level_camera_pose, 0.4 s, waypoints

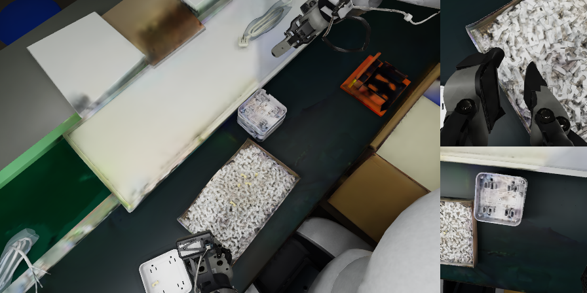R 144 461 415, -40 88 24, 62 7 78, 120. L -35 679 23, -23 61 76, 96 0 29, 15. Camera 767, 0 94 35, 100 0 0
R536615354460588524562507578120 L491670256477561576596500529015

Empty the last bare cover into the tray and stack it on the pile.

R536615354460588524562507578121 L485671246469562572592500539015
